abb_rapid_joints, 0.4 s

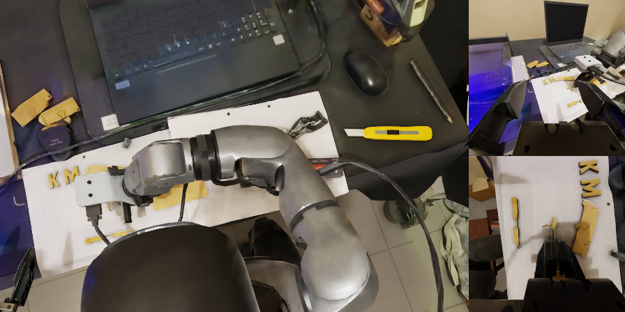R joints -75 -6 64 7 60 66 1, 212 127 16, 3 49 -87, 99 -10 -2, 5. L joints 18 20 75 -40 -22 46 -80, 161 277 148, 88 -38 -28, -38 -92 4, 80. Camera 72 -39 736, 21 -7 -97, -28 -96 0
T_ROB_R: MoveAbsJ [-75.1,-5.8,64.2,7.5,60.1,66.3,0.7], vmax, fine, tool0;
T_ROB_R: g_MoveTo 4.7;
T_ROB_L: MoveAbsJ [17.8,19.6,75.0,-40.1,-22.2,46.4,-80.4], vmax, fine, tool0;
T_ROB_L: g_MoveTo 79.8;

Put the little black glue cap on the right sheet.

T_ROB_R: MoveAbsJ [-75.4,-4.6,64.7,7.4,59.5,66.5,0.8], vmax, fine, tool0;
T_ROB_R: g_MoveTo 13.0;
